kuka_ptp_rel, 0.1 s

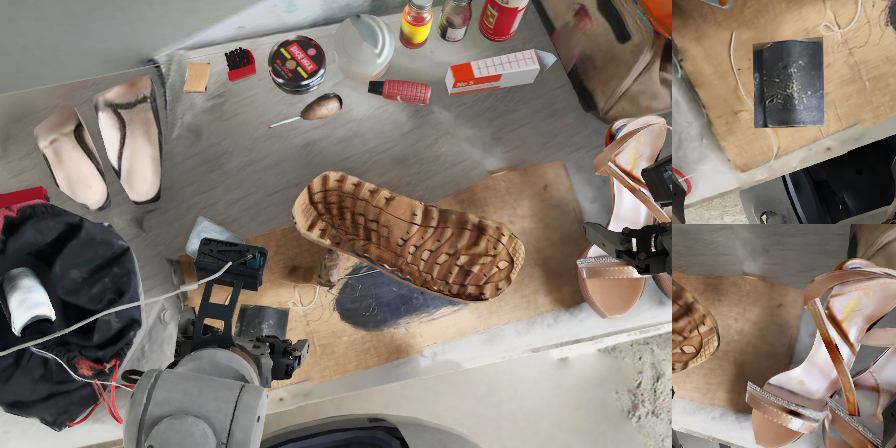R joints -119 -76 126 -133 -51 -30 64, 350 -342 179, 76 22 -61, 29 -96 1, 126. L joints 110 -90 -60 -123 99 5 -82, 292 80 85, 40 -13 -91, -32 -95 -1, 126. Camera 166 3 956, 26 -5 -96, -17 -99 0

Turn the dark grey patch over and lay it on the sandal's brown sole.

L: PTP_REL {A1 -0.60, A2 -0.36, A3 -0.01, A4 0.73, A5 -0.17, A6 -0.21, A7 -0.90}
